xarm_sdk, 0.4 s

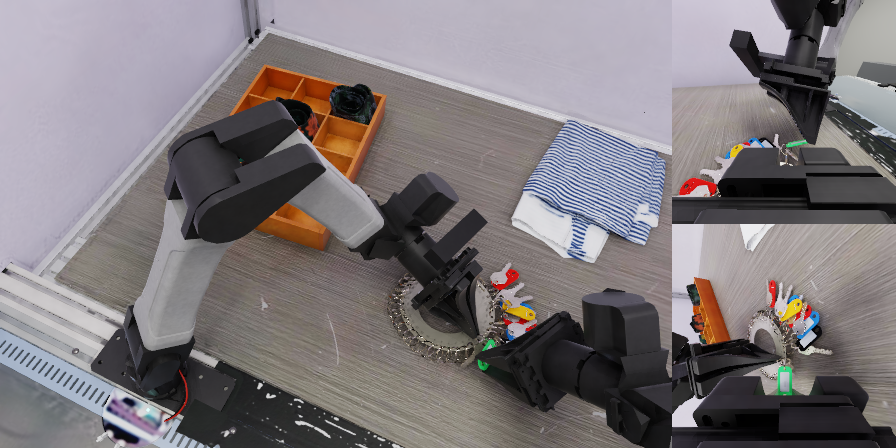R 176 -99 59, 39 53 -76, -35 -68 -65, 18. L 229 -70 28, -35 -90 -26, -93 35 6, 1. Camera -126 -3 719, 53 22 -82, 40 -92 1
right.set_servo_cartesian([176.3, -98.6, 58.6, -139.4, -4.5, -31.3])
right.set_gripper_position(206)
left.set_servo_cartesian([228.9, -69.5, 27.9, 167.3, -74.7, -98.4])
left.set_gripper_position(16)

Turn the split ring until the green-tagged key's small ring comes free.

right.set_servo_cartesian([173.1, -101.3, 55.3, -140.8, -4.1, -31.5])
right.set_gripper_position(0)
left.set_servo_cartesian([232.8, -70.7, 38.7, 170.6, -76.7, -102.2])
left.set_gripper_position(0)
